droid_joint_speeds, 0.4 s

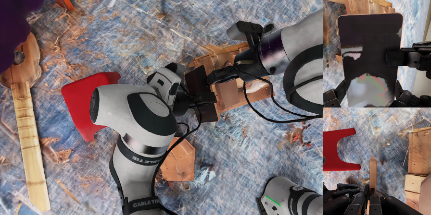R joints 15 4 5 -125 37 131 -6, 510 21 243, -2 48 -88, 0 -88 -48, 7. L joints -14 8 12 -133 -65 110 42, 455 34 209, -13 -83 -54, 1 -55 84, 81. Camera 449 258 772, 4 -16 -99, -26 -96 14

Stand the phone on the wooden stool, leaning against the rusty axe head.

[-0.03, 0.00, 0.02, 0.00, -0.01, 0.00, -0.01, 1.00, 0.00, 0.00, 0.00, 0.00, 0.00, 0.00, 0.00, 0.55]
